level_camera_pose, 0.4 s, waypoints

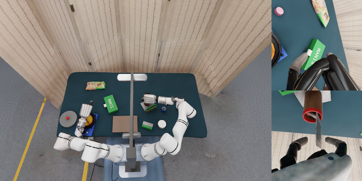R 117 1232 632, -14 70 70, -98 1 -21, 44, tips 13 90 127, 5 129 152, -8 78 94, -25 81 77, -43 76 77. L -376 1196 535, 24 68 69, 40 -72 57, 43, tips 22 91 124, 45 127 144, 34 76 79, 51 74 70, 61 80 51. Camera 1396, 1 87 49, 100 -1 0
R529808408486570570402501479044t500500500i500500500m500500500r500500500l500500500 L406799384524568569540428557043t500500500i500500500m500500500r500500500l500500500

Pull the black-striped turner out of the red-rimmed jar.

R529808408485570570402501479000t501508481i500478493 L406799384524569569540428557049i500498500
